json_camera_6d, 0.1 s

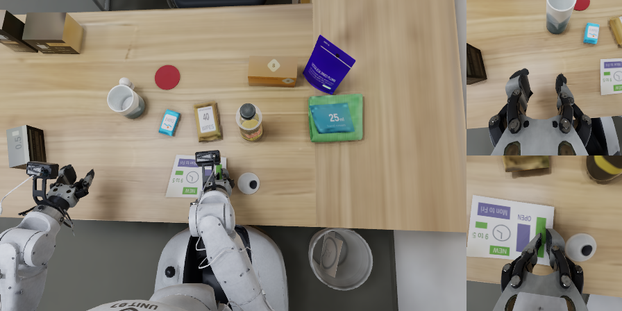R -40 63 919, 4 -39 92, 99 -10 -9, 8. L -445 51 847, 15 -66 74, 99 9 -12, 49. Camera 936, -10 -15 -98
{"right": {"position": [-0.040, 0.063, 0.919], "rotation": [-0.126, -0.917, -0.378, 0.991, -0.101, -0.085], "gripper": 0.008}, "left": {"position": [-0.445, 0.051, 0.847], "rotation": [-0.015, -0.747, -0.665, 0.989, 0.087, -0.120], "gripper": 0.049}}

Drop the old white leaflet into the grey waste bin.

{"right": {"position": [-0.009, 0.065, 0.898], "rotation": [-0.129, -0.907, -0.401, 0.991, -0.102, -0.088], "gripper": 0.000}, "left": {"position": [-0.445, 0.051, 0.848], "rotation": [-0.017, -0.747, -0.665, 0.989, 0.085, -0.121], "gripper": 0.050}}
